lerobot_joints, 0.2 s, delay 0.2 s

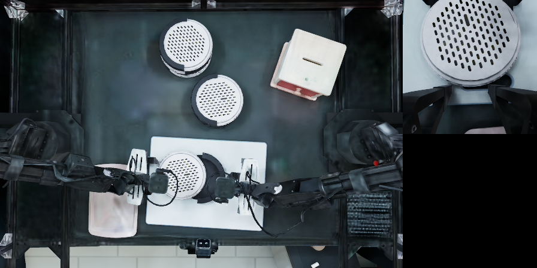R joints 23 6 36 -30 25 54, -113 -81 40, 3 45 -89, -100 9 1, 6. L joints -20 -1 48 23 18 -35, -92 147 23, -4 -43 -90, -100 10 0, 51. Camera 2 -5 867, 3 1 -100, 0 -100 -1
{"right_j1.pos": 22.6, "right_j2.pos": 6.1, "right_j3.pos": 35.8, "right_j4.pos": -30.4, "right_j5.pos": 25.1, "right_j6.pos": 54.0, "right_grip.pos": 10, "left_j1.pos": -19.6, "left_j2.pos": -0.6, "left_j3.pos": 48.3, "left_j4.pos": 22.8, "left_j5.pos": 18.3, "left_j6.pos": -34.9, "left_grip.pos": 83}

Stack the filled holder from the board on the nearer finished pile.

{"right_j1.pos": 21.4, "right_j2.pos": 10.8, "right_j3.pos": 32.4, "right_j4.pos": -29.1, "right_j5.pos": 24.4, "right_j6.pos": 50.9, "right_grip.pos": 7, "left_j1.pos": -19.6, "left_j2.pos": -0.4, "left_j3.pos": 47.7, "left_j4.pos": 22.9, "left_j5.pos": 18.0, "left_j6.pos": -34.4, "left_grip.pos": 82}
